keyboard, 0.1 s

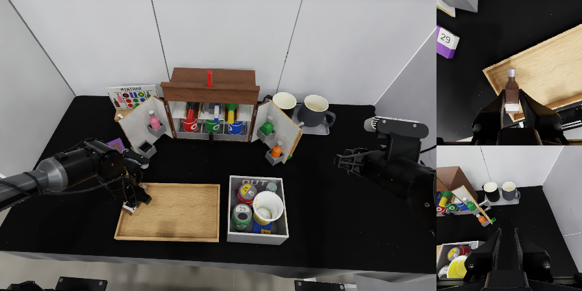R 298 404 254, 8 69 72, 99 2 -13, 26. L -236 594 230, 0 100 -1, 91 0 -41, 26. Camera 638, 0 82 57, 100 0 0

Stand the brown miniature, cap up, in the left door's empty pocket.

R> x1 L> f1 x6
